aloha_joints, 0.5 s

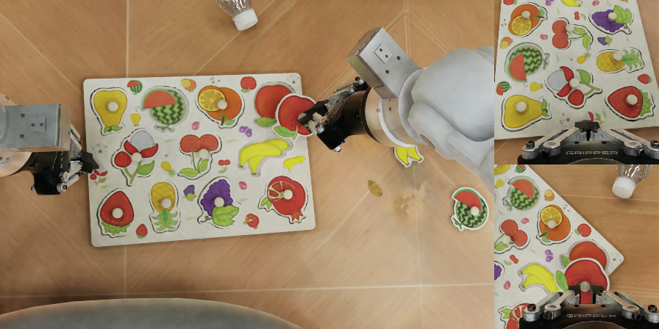R joints -21 56 -60 52 48 -26 -19, 483 -234 52, 18 23 -95, 74 -67 -2, 12. L joints 30 -75 42 -39 2 5 43, 425 34 18, -1 -43 -91, -100 2 0, 0. Camera 300 -4 846, 15 -19 -97, -3 -98 18
[0.528, -1.305, 0.726, -0.684, 0.038, 0.080, 0.749, 0.00, -0.372, 0.976, -1.055, 0.911, 0.831, -0.448, -0.338, 0.12]

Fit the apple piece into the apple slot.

[0.530, -1.308, 0.727, -0.676, 0.039, 0.080, 0.748, 0.00, -0.300, 1.176, -1.191, 0.574, 0.676, -0.212, -0.583, 0.07]
